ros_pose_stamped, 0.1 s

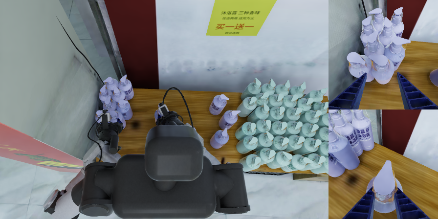R 401 11 200, 67 39 -63, 51 -86 1, 34. L 348 272 253, 78 7 -62, 9 -100 0, 60. Camera -40 3 1474, 34 -1 -94, -1 -100 0
right_pose: {position: {x: 0.4006, y: 0.0108, z: 0.2000}, orientation: {x: -0.870, y: -0.239, z: -0.416, w: 0.110}}
right_gripper: {position: 0.0335}
left_pose: {position: {x: 0.3475, y: 0.2723, z: 0.2527}, orientation: {x: -0.899, y: -0.041, z: -0.436, w: 0.020}}
left_gripper: {position: 0.0597}

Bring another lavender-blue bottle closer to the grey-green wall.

right_pose: {position: {x: 0.4013, y: 0.0365, z: 0.2072}, orientation: {x: -0.863, y: -0.253, z: -0.421, w: 0.120}}
right_gripper: {position: 0.0000}
left_pose: {position: {x: 0.3485, y: 0.2727, z: 0.2589}, orientation: {x: -0.898, y: -0.040, z: -0.439, w: 0.022}}
left_gripper: {position: 0.0605}
